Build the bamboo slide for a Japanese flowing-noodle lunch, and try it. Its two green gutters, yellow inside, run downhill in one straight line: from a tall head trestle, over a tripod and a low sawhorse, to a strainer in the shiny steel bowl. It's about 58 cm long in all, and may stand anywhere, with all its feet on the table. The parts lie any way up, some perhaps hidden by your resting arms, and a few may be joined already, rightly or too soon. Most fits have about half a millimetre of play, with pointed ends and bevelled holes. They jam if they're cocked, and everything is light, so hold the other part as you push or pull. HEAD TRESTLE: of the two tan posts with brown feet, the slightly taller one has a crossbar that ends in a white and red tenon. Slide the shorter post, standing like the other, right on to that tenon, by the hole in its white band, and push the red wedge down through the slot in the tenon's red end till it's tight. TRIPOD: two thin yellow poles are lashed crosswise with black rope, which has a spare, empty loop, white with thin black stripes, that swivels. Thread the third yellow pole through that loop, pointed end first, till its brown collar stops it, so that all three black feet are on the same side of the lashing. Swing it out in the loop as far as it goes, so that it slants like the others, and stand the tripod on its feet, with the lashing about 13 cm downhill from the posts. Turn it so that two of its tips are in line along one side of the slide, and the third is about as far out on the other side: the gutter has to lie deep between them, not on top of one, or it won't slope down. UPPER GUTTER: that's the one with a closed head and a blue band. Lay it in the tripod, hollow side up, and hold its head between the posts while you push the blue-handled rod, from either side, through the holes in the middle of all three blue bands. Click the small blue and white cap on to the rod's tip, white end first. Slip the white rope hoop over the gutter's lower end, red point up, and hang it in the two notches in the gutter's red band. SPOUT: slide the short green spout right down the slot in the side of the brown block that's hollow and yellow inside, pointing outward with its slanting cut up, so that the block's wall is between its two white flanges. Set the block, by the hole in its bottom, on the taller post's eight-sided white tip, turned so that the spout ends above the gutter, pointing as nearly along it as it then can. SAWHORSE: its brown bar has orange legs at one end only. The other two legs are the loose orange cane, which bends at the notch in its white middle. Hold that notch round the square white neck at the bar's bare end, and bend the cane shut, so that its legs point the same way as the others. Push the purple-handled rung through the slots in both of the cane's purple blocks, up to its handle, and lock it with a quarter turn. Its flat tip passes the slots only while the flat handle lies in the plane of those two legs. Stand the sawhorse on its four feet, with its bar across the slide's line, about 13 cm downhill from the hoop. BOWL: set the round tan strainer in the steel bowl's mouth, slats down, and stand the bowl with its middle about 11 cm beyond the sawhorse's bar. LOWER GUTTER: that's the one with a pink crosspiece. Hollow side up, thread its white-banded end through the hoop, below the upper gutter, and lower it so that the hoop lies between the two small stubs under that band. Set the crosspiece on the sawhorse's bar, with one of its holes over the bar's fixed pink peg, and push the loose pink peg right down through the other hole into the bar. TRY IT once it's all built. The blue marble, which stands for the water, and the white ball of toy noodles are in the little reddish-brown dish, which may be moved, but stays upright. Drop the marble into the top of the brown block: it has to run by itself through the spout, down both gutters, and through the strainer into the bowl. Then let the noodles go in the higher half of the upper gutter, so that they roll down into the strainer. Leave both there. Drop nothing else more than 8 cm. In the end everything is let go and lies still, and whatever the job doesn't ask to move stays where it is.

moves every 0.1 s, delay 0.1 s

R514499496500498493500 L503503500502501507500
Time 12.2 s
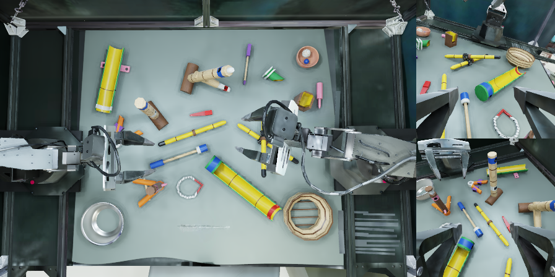C585 R520657266418556515476491403061 L470671253597526502491527596062

R528496491500495486500 L506505499503502515500
R537492488499494482500 L507501499504502519500
R538488486499494482500 L506496499504502519500
R524490490499496489500 L504493499503502511500
R523490490499495489500 L501491499503503511500
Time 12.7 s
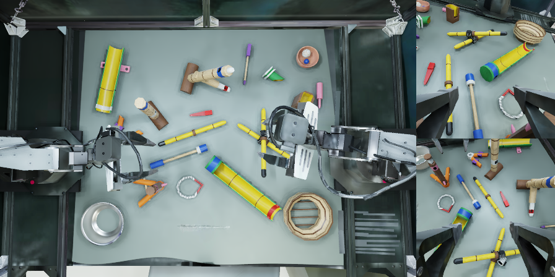C585 R535657263434574510481497402061 L470675252586551501487520597062

R528489487499494487500 L499489498504503514500
R521489489499495491500 L500489498502502510500
R523490488499494489500 L496487498503503511500
R528490486500493486500 L492484498503504514500
R521491488500495490500 L495484498502503510500
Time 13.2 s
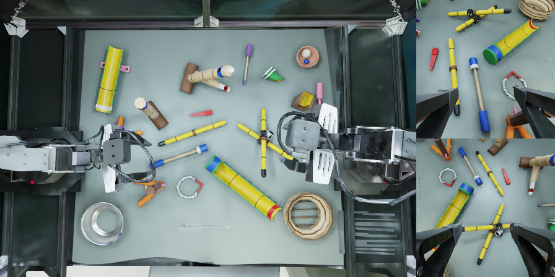C585 R547656260450586506487499401061 L466674252573568500488513598062

R524490487500494489500 L490483498502503511500
R529490488500493486500 L485480499503503514500
R522491490499494489500 L489482499502503510500
R523492489499494489500 L485480498502504511500
R529491487499494486500 L479477499503504514500
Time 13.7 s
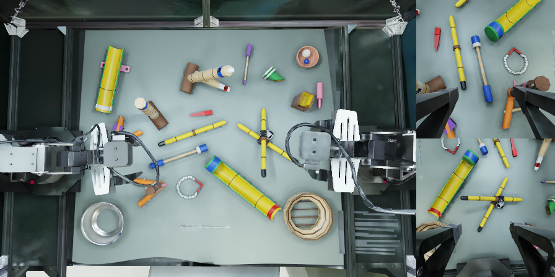C585 R559654256467594503494501400061 L459670251557582499490508599062

R522492489500494489500 L484479499502503510500
R523492489500494489500 L481478499502503510500
R527491489500494487500 L475474499502504512500
R523492490500494489500 L479476499502504510500
R511493494500496495500 L477476499501504511500
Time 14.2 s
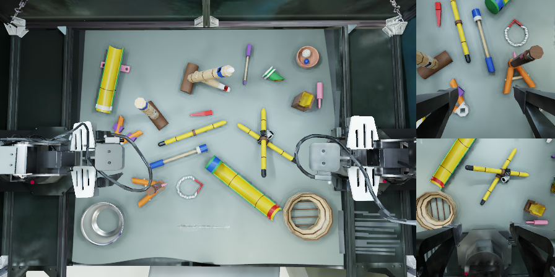C585 R571652252486599501502501400061 L448664251538592499493504600062

R502495497 L475475499501504511500
R499496498 L474474500501504511500
R498496498 L476476500501503509500
R498496498 L481479500501502507500
R498496498 L485482500501502505500
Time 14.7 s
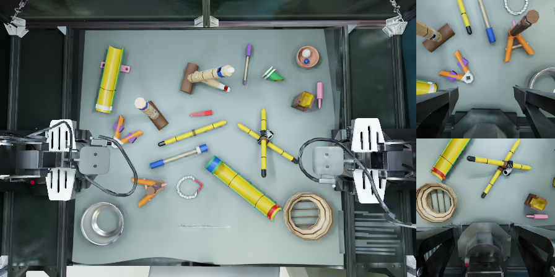C585 R573651252488599501502501400061 L437656251521598499497502600062

R497496498 L488484499501502504500
R497496498 L491486499500502503500
R497496497 L494488499
R498496498 L495489500500502501500
R498497498 L495489500501501501500
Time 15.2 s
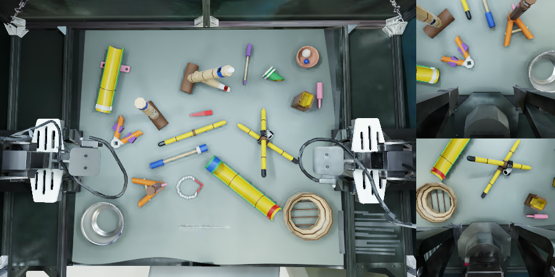C585 R573651252488599501502501400061 L432653251514599499499501600062

R498497498 L495489500501501501500
R497496498 L496489500500501501500
R498497498 L498491500
R497497498 L501492500
R498497498 L502494500
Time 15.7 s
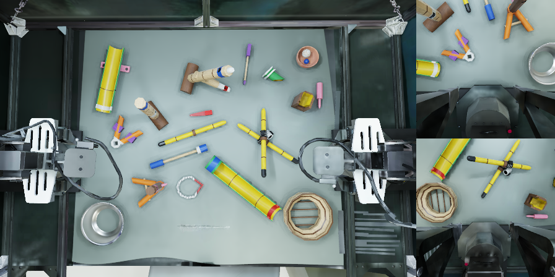C585 R573651252488599501502501400061 L430652251512599499500501600062

R498497498 L503493500
R498497498 L502494500
R497496498 L502494500
R498497498 L502494500
R498497498 L502494500
R497497498 L502494500
R497496498 L502494500
R498497498 L503494500
R498497498 L502496500
R498497498 L502498500
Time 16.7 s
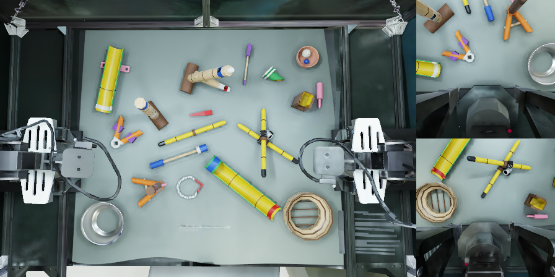C585 R573651252488599501502501400061 L430650251513599499500501600062

R498497498
R497496498
R498497498 L501498500
R499499499 L501498500
hold
hold
R499499498
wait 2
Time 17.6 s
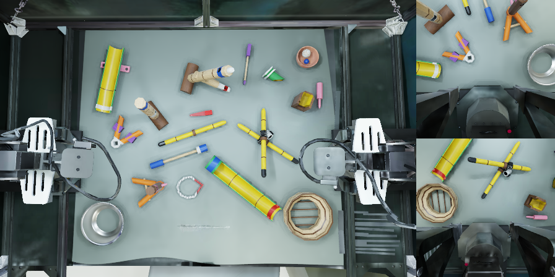C585 R572650252487599501503501400061 L430650251513599499500501600062

hold
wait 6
R497481500499502499493
R495462500497504499493
R486463502494510499495
R478473504491515499500
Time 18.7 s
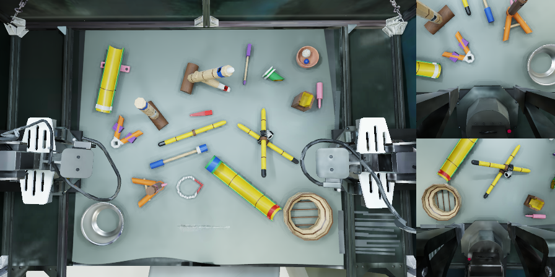C585 R570641251488599498500498400054 L430650251513599499500501600062

R470488508490518499500
R467498509489518499500
R465504512488519499500
R464506515488519500500
R465508518489519500500
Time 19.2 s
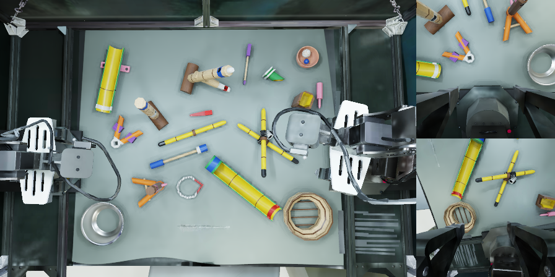C585 R556640254489598484473482405054 L430650251513599499500501600062

R466508520489519501500
R467509522489520501500
R469510524488520501500
R471510527489520502500
R472510529489519502500
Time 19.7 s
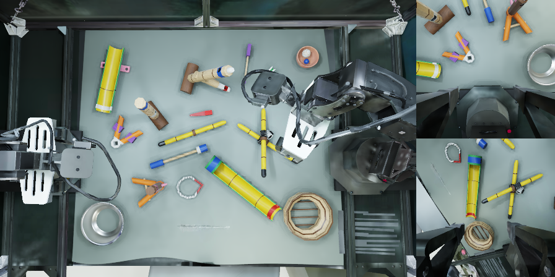C585 R540646264483594471445466423054 L430650251513599499500501600062

R482505520493513502500
R484505520493513502500
R481506524492515502500
R486504521494512502500
R486505524494513503500
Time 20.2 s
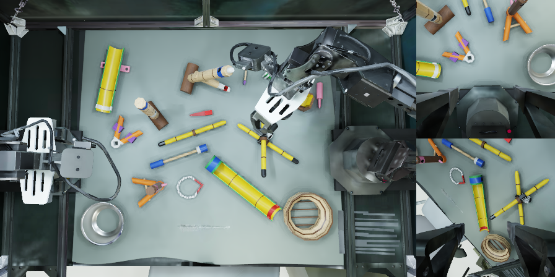C585 R532650273477591465433459439054 L430650251513599499500501600062

R484506526493515503500
R488504522494512503500
R489505527494513503500
R487506530493515503500
R490504525494513502500
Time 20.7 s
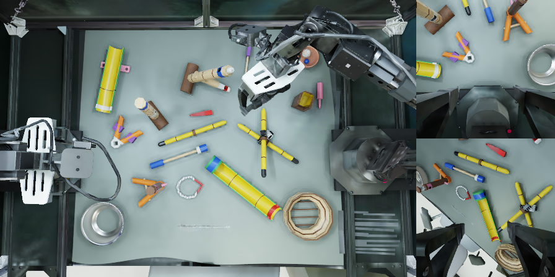C585 R525656283468586460423452459054 L430650251513599499500501600062

R491504528494514503500
R489505530494515503500
R492504526495513503500
R493505529495514503500
R492507532493515503500
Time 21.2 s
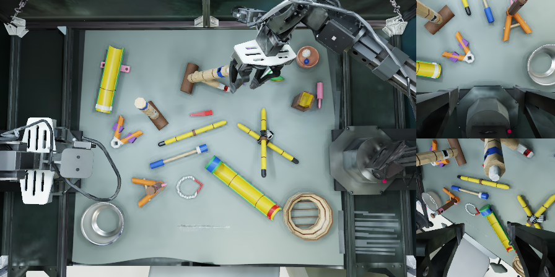C585 R521660293460582459417448477054 L430650251513599499500501600062

R494505527495512503500
R496506531495514503500
R494507533494515504500
R495505528495513504500
R495509529495513503500
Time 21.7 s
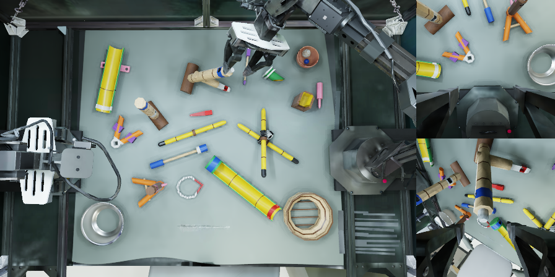C585 R518667305451577460416446500054 L430650251513599499500501600062

R492512529495514503500
R492511526496513503500
R490513517497510503500
R487513509498508503500
R487514504499506503500
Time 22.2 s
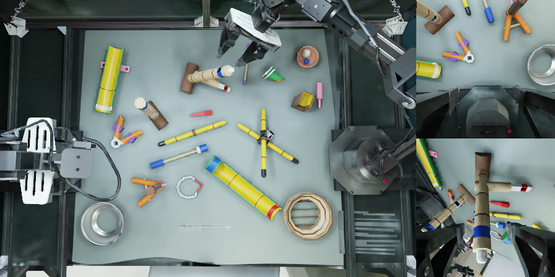C585 R513676314443573463418445517054 L430650251513599499500501600062

R490511500499504502500
R492508495
R493506494
R494504493
R495502493
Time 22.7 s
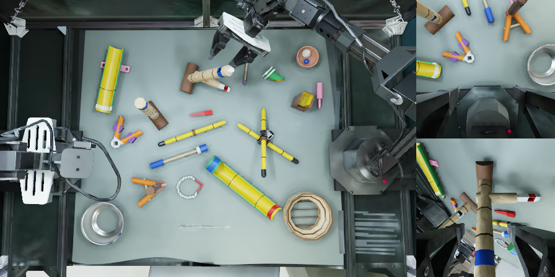C585 R508682314441572464419445521054 L430650251513599499500501600062

R497501494
R497500495
R498500495
R497500495
R499497495
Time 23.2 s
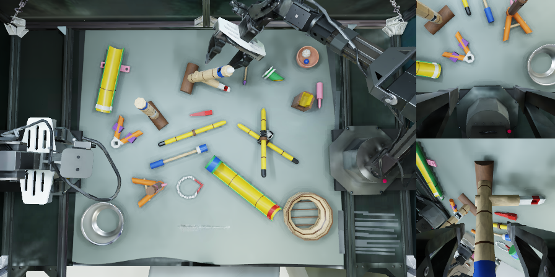C585 R506685313441572464419445521054 L430650251513599499500501600062

R501495496
R502494497
R502494497
R502493498
R501493497
R502493498
R502493498
R502494498
R502494498
R502493498
R502493499
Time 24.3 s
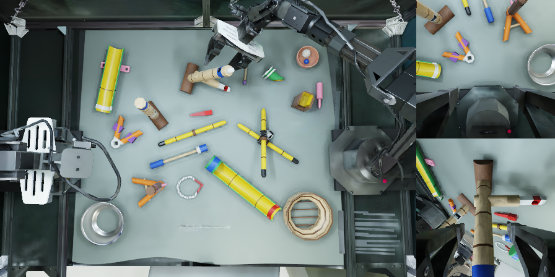C585 R506685312441572464419445521054 L430650251513599499500501600062

R501493499
R501493498
R501493499
R501491499
R502490499
R502488499
R501487498502500502500
R502487499
R502487499
R501489499
R501491500
R501493499501500501500
R501493500
R501494499
R501494499
R501493499
R501494499
R501493499
R501493499
R501493499
R501494499
R501494498
R501493499
R501493499
R501493499
R501493499
R501494499
R501493499
R501494499
R501493499
R501494499
R501494499
R501494499
R501494499
R501493499
R500493500
R501494499
R500494499
R501494499
R501494499
R501494500
R501494500
R501494500
R501493500
R501492500
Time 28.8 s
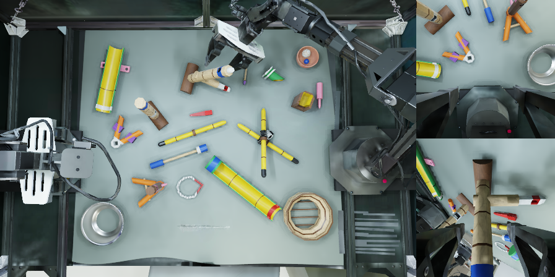C585 R506685312441572464419444521054 L430650251513599499500501600062

R501492499
R501492500
R501493500
R501494500
R501495500
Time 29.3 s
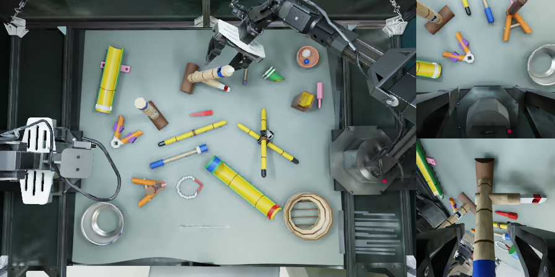C585 R506684312441572465420444520054 L430650251513599499500501600062

R500497500
R500498501
R500498500
R500498500
hold
R500498500
R501498500
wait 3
R500498500
hold
R500498500
R500498500
R500498499
R500498500
R495502498
R491507496
R492507495
R492510494499501500500
R492513495
R493514496
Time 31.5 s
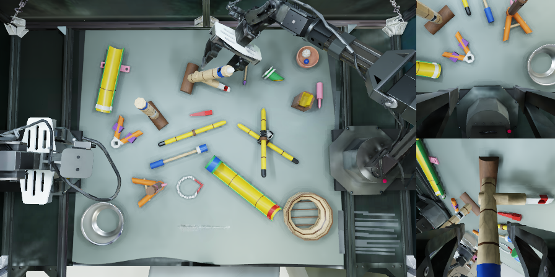C585 R503686310439572466421442521054 L430650251513599499500501600062

R493514495
R494514496
R495512496
R495511496
R495512496
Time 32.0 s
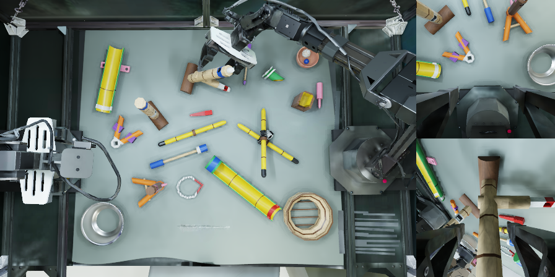C585 R501688309439572466421443521054 L430650251513599499500501600062

R496510496
R498509497
R500507499
R500507499
R500507499
R500507499
R500507499
R500507499
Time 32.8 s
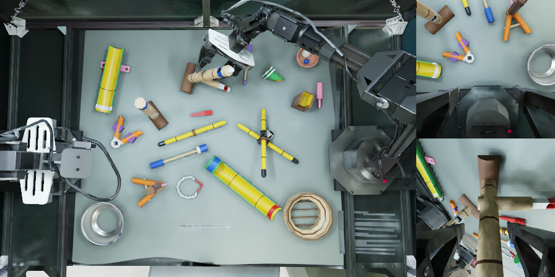C585 R500690309439572466421443521054 L430650251513599499500501600062

R500504500
R500504499
R500504499
R500504499
hold
hold
